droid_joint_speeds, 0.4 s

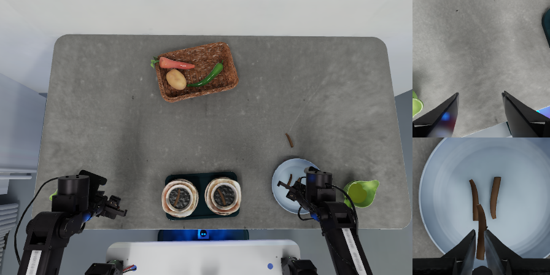R joints -2 78 52 -53 4 28, 256 -317 70, 17 -7 -98, -49 -87 -2, 9. L joints -3 76 67 -70 3 17, 251 280 144, 16 -7 -98, -35 -94 0, 44. Camera 303 -6 853, 18 -1 -98, -1 -100 1

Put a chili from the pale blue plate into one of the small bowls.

[0.95, 0.06, 0.37, -0.31, 0.02, -0.03, 0.96, 0.00, 0.00, 0.00, 0.00, 0.00, 0.00, 0.49]
